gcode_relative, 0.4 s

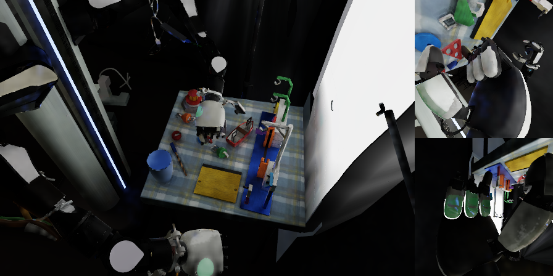R 431 -378 127, -19 73 -66, -98 -12 15, 66, tips 47 123 71, 58 37 85, 27 85 -4, 45 78 -12, 57 81 -32. L 382 5 50, -43 -8 -90, 11 -99 4, 35, tips 37 -104 74, 40 -46 80, 18 -76 6, 34 -76 -8, 48 -75 -21. Camera 505 -573 815, -13 59 -79, 98 21 0

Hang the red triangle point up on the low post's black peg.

T1 G91 G1 X0.0 Y0.0 Z0.0 A0.0 B0.0 C0.0 S70.8
T2 G91 G1 X7.6 Y-10.9 Z14.1 A-2.7 B10.2 C12.3 S20.1
